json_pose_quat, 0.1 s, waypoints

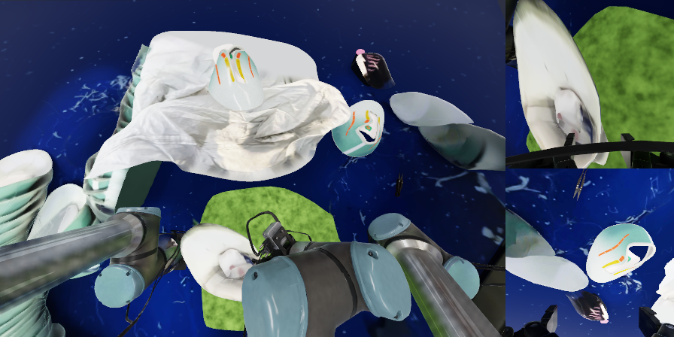R 372 -532 436, 49 -1 -87, -1 100 -2, 87. L 63 75 202, -27 41 -87, 52 -70 -49, 54. Camera 250 104 663, 16 -1 -99, -1 -100 1
{"right": {"position": [0.372, -0.532, 0.436], "rotation": [0.251, -0.009, 0.968, -0.008], "gripper": 0.087}, "left": {"position": [0.063, 0.075, 0.202], "rotation": [0.244, -0.920, -0.301, 0.065], "gripper": 0.054}}

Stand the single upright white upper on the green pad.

{"left": {"position": [0.064, 0.094, 0.284], "rotation": [0.114, -0.968, -0.223, 0.027], "gripper": 0.053}}
